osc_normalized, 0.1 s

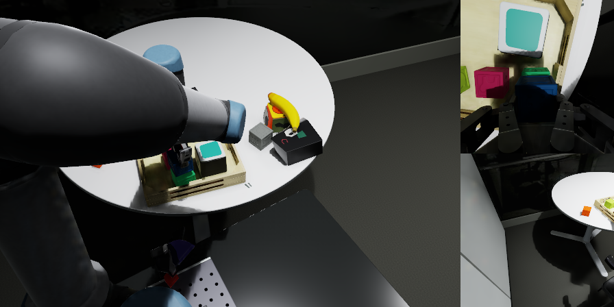R 417 -191 121, 0 0 -100, -100 0 0, 42. Camera -202 -20 854, 58 -29 -76, -46 -89 -1

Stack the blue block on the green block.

[0.000, 0.000, -0.026, 0.000, 0.000, 0.000, 0.96]
